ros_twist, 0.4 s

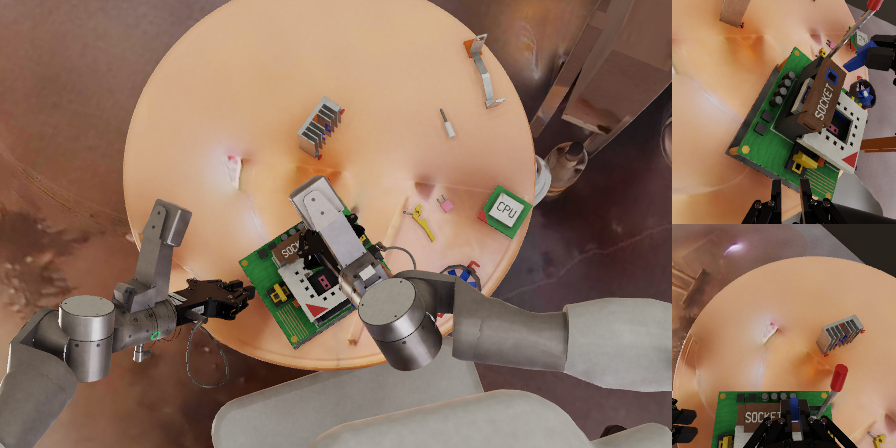R 373 -20 188, 68 20 -70, 28 -96 0, 7. L 329 99 119, 11 -69 -71, -62 -61 50, 17. Camera 113 32 1304, 22 -7 -97, -30 -95 0

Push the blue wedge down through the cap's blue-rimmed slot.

right_twist: {linear: {x: -0.001, y: 0.000, z: -0.025}, angular: {x: -0.01, y: 0.00, z: 0.01}}
right_gripper: {position: 0.000}
left_twist: {linear: {x: 0.002, y: 0.001, z: 0.001}, angular: {x: 0.00, y: 0.00, z: 0.00}}
left_gripper: {position: 0.016}
